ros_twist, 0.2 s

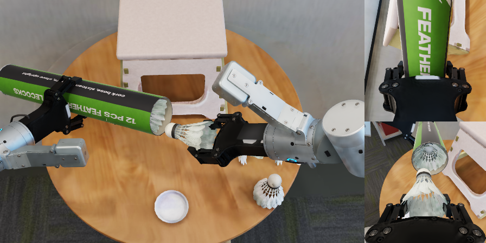R 490 -27 223, 34 70 -63, 89 -45 -1, 49. L 610 215 151, 78 -52 -36, -47 -10 -87, 67. Camera 157 4 859, 50 1 -87, 1 -100 -1

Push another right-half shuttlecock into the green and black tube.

right_twist: {linear: {x: 0.008, y: -0.002, z: 0.015}, angular: {x: 0.00, y: 0.01, z: 0.01}}
right_gripper: {position: 0.047}
left_twist: {linear: {x: 0.000, y: 0.000, z: 0.000}, angular: {x: 0.00, y: 0.00, z: 0.00}}
left_gripper: {position: 0.026}
